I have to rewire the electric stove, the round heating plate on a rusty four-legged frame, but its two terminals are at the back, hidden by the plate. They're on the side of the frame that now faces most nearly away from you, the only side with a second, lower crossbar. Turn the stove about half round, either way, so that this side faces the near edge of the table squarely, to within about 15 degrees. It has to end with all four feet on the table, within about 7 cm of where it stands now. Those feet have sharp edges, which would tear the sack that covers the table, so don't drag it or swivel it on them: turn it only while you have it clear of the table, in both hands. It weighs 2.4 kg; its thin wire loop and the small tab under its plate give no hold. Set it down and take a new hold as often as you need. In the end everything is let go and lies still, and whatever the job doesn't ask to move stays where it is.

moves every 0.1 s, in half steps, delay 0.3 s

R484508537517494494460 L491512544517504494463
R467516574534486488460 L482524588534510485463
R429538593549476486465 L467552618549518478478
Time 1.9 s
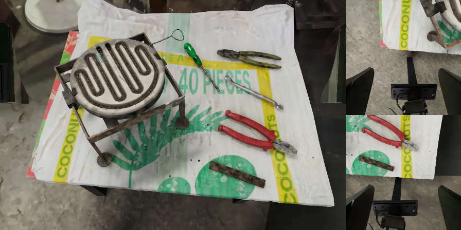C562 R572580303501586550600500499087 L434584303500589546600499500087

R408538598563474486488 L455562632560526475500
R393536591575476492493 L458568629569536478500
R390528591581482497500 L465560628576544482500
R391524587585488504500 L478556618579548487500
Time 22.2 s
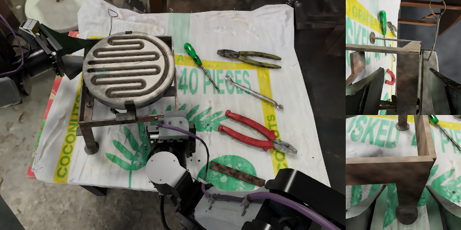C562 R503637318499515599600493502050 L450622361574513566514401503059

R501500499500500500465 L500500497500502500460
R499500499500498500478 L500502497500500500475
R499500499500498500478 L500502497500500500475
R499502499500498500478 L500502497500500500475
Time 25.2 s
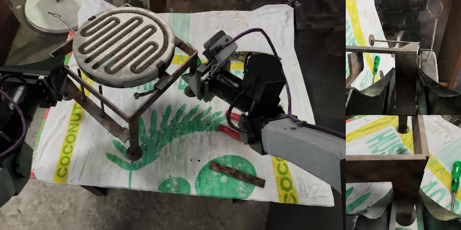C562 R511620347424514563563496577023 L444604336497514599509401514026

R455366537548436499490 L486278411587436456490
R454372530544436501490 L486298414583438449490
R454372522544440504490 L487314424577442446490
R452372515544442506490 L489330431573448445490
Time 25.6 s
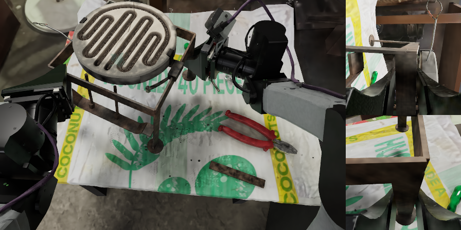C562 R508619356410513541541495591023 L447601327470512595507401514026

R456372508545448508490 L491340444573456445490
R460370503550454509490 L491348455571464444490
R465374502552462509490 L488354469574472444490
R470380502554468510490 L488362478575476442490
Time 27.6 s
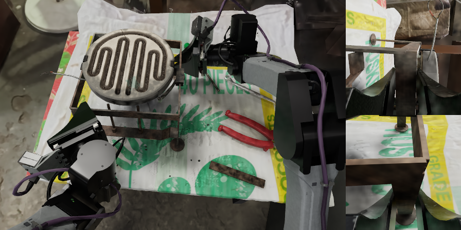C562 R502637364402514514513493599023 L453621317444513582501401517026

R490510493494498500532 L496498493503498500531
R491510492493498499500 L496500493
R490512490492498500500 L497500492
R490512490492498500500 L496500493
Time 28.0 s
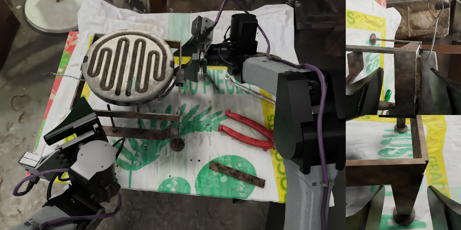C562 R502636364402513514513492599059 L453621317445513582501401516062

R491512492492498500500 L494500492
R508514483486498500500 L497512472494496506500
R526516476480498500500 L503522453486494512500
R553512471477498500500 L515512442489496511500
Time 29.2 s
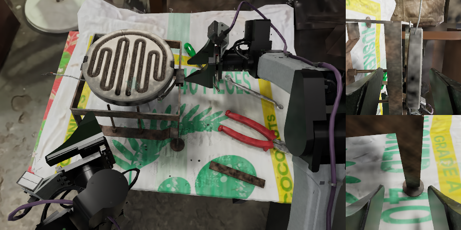C562 R513639361402516511512502599059 L460612305452510587500401511062

R516436504511500503500 L503520497489506509500
R516438504511500503500 L503520497490506507500
R517438503511500503500 L503520497490506507500
R514442503511500503500 L503516497492504506500
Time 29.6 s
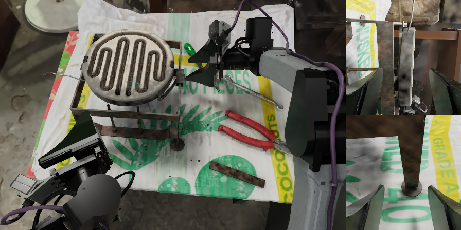C562 R513639361402516511511500599059 L460611304453510588500401511062

R509458503509500503500 L501510499494504503500
R500482500 L501506499
R497504500
R499512499
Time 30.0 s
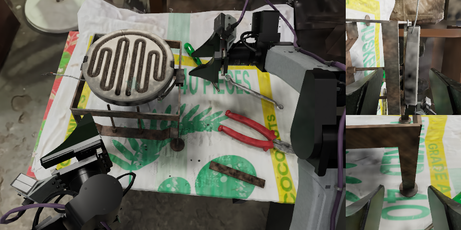C562 R515630361402514512512495599059 L460614304454512588503401515062

R499512499
R499512499
R499512499
R499512499
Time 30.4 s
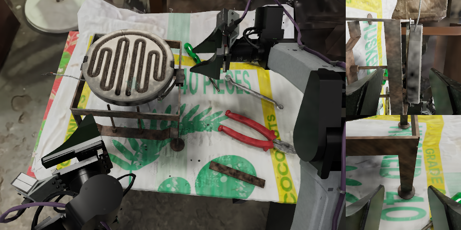C562 R515629361402514512511494599059 L461614304455513589503401516062

R499512499
R499512499
R499512499
R499512499
R499512499
R499512499
R500510500
R500508500
R500508500
R500508500
R500508500
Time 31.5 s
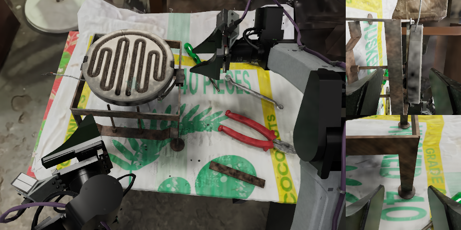C562 R515630361402514512511494599059 L461614304455513589503401516062

R500508500
R500508500
R500508500
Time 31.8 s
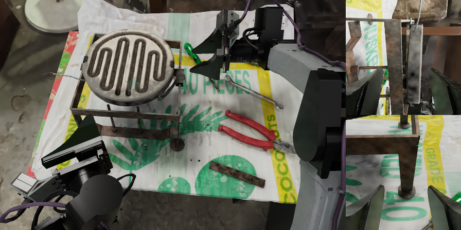C562 R515630361402514512511494599059 L461614304455513589503401516062

done
